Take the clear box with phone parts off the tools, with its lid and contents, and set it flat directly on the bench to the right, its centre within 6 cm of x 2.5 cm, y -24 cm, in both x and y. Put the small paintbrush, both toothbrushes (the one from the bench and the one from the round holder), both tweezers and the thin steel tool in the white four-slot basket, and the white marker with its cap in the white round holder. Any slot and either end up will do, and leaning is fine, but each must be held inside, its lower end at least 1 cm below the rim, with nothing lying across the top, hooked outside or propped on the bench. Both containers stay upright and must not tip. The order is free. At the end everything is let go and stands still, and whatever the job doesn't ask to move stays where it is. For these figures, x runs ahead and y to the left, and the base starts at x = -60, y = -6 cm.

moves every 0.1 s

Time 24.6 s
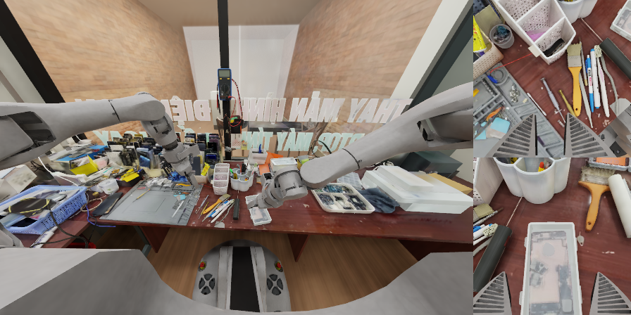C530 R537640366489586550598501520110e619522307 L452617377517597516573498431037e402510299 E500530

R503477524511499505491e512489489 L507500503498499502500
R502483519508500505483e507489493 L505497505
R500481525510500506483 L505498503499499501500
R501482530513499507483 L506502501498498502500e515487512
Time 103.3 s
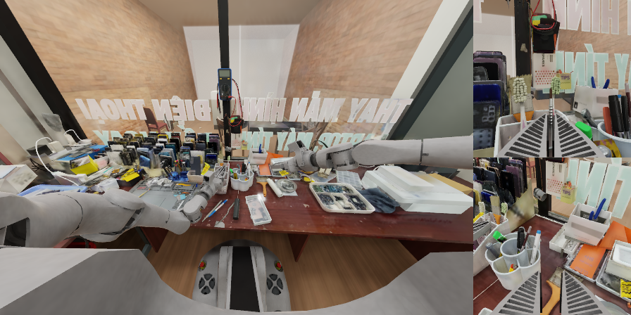C530 R557606406457558569585500553025e638530278 L484623428534494594594501466005e436566309 E500530

L500500500500500500513
L500500500500500500508
hold
hold
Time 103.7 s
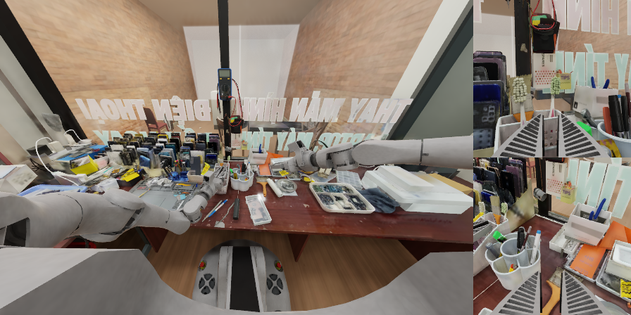C530 R557606406457558569585500553025e638530278 L484623428534494594594501466017e435565309 E500530

hold
L497499492498501501500
L494497485496501502500
L486493480493500503500
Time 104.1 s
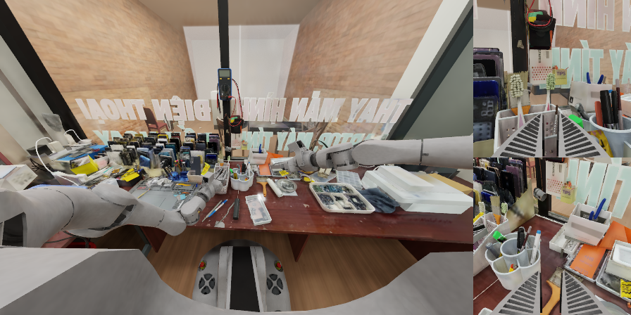C530 R557606406457558569585500553025e638530278 L485624422537500593593501463017e429560309 E500530

L484490474491500504500
L484488481493499504500
L486493484491500505500
L488502479486501507500
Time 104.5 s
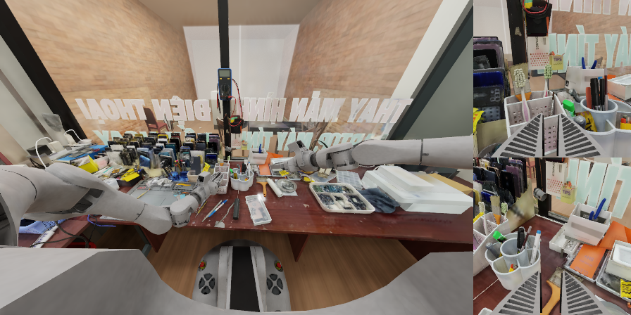C530 R557606406457558569585500553025e638530278 L481625411537517591592502462017e415545308 E500530

L488503480484501508500
L491502483485501508500
L492503483485501508500
L493504482484501508500
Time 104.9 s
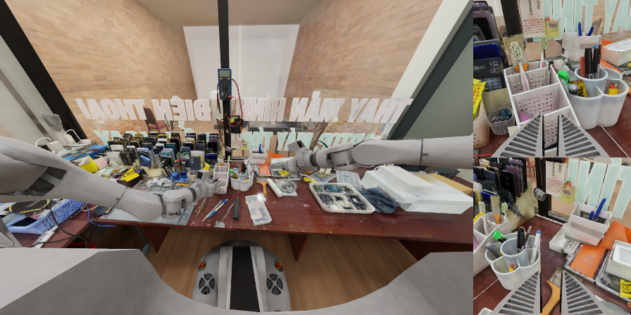C530 R557606406457558569585500553025e638530278 L478629402536540584591503459017e406529304 E500530

L494504482484502508500
L495504482484502508500
L494505481484502508500
L495506480484502508500
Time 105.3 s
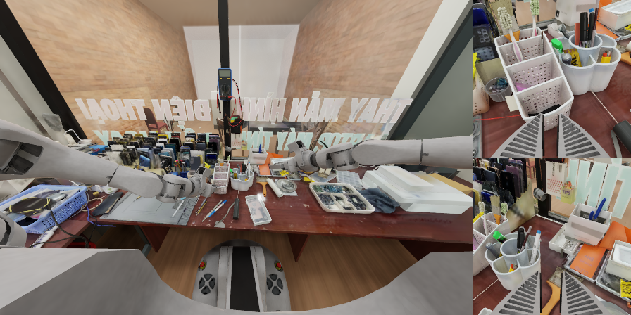C530 R557606406457558569585500553025e638530278 L476635392531566568590503456017e404514302 E500530

L495507480484502508500
L498507480484503508500
L497508481484503508500
L495508481485503509500
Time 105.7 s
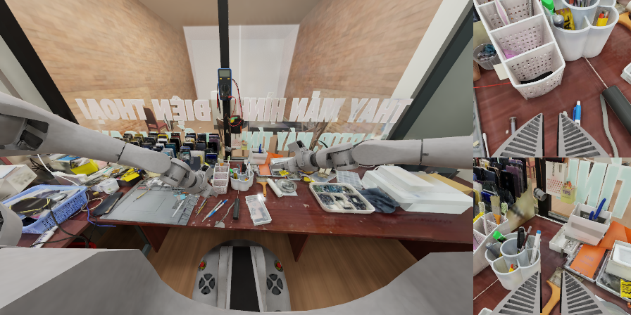C530 R557606406457558569585500553025e638530278 L474640382525584548588501452017e409505306 E500530

L495508481485503509500
L496508483486503507500
L497505489490502505500
L498504491492501504500
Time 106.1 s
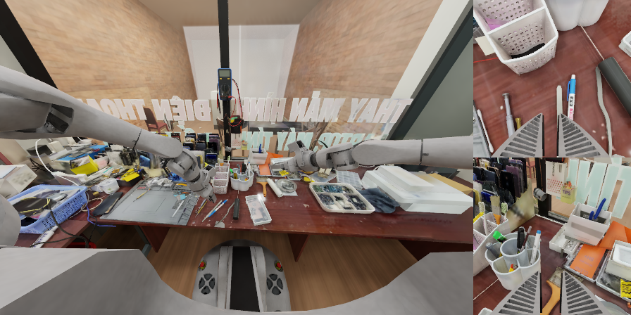C530 R557606406457558569585500553025e638530278 L473643376518593531586500449017e417500311 E500530

L498504492493501504500
L498504493494501504500
L499503493495501503500
L500503493496500502500
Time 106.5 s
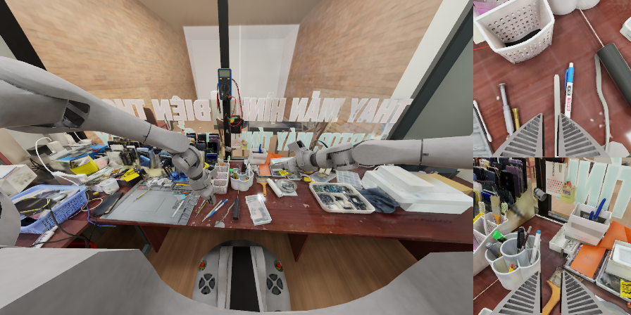C530 R557606406457558569585500553025e638530278 L472644373514596523586500448017e422499314 E500530

L500502496497500501500
L499502496497500501500
L499503495496500502500
L500503494495500502500
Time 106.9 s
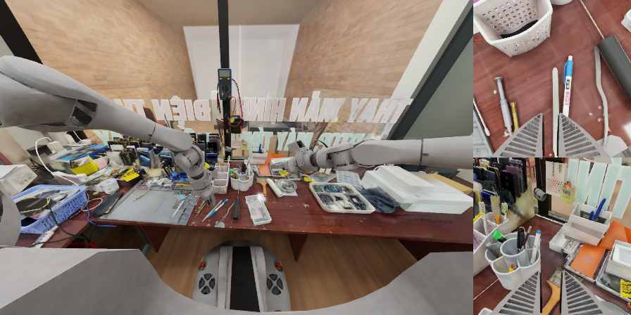C530 R557606406457558569585500553025e638530278 L471646371512598518585499448017e425499315 E500530

L501502497
hold
hold
hold
hold
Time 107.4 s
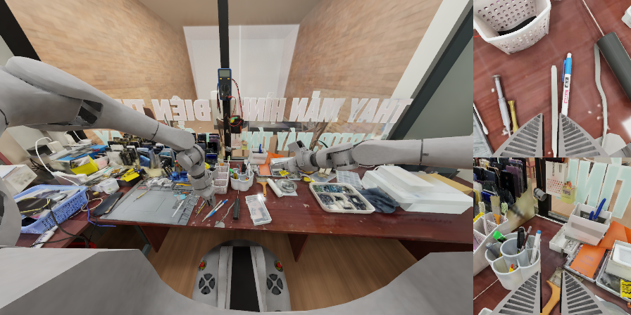C530 R557606406457558569585500553025e638530278 L471646370511598517585499448017e427499316 E500530

hold
hold
L501501501
L501503502
L501504502
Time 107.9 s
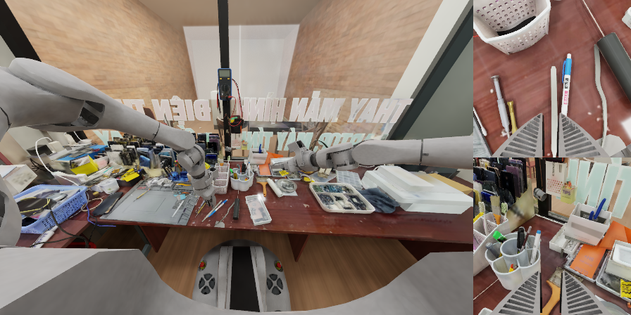C530 R557606406457558569585500553025e638530278 L472647371511598516586499448017e427500317 E500530

L502503502
L502504503
L501505503
L501508503
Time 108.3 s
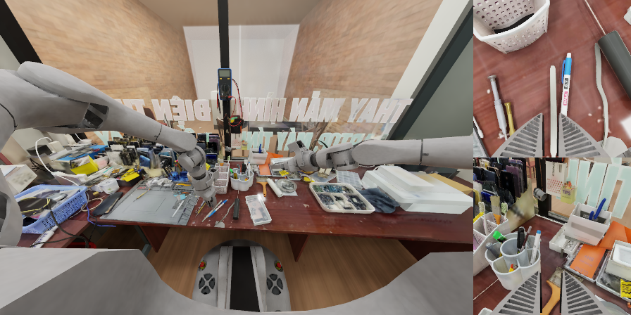C530 R557606406457558569585500553025e638530278 L472649371511598516586499448017e428501317 E500530

L502510504
L502509504
L501506504
L502503503
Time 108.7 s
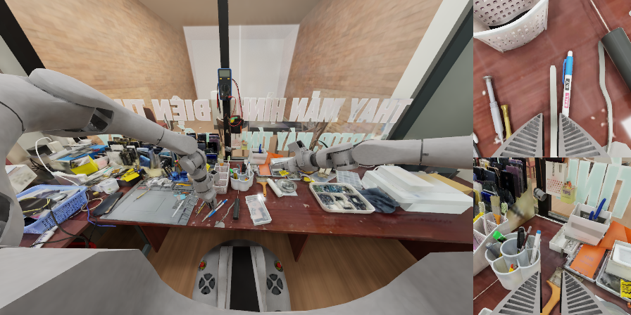C530 R557606406457558569585500553025e638530278 L473652371511598515586498448017e429503318 E500530

L503501502
L503500502
L503500501
L502501501
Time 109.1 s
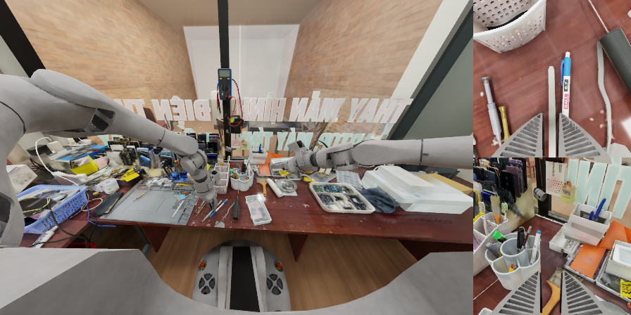C530 R557606406457558569585500553025e638530278 L473652371511598516586499448017e430503319 E500530

L502503502
L501503502
L501502503
L501501504
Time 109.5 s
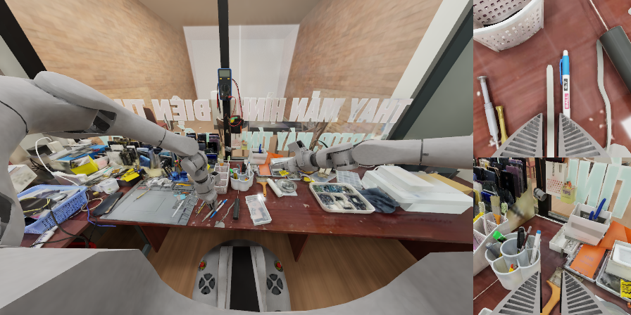C530 R557606406457558569585500553025e638530278 L474653371511598515586498448017e430504319 E500530

L501501504
L501501504
L501501503
L501501503
L501502503
L501502503
L501501503
L501501503501500500495
L500501503501500500495
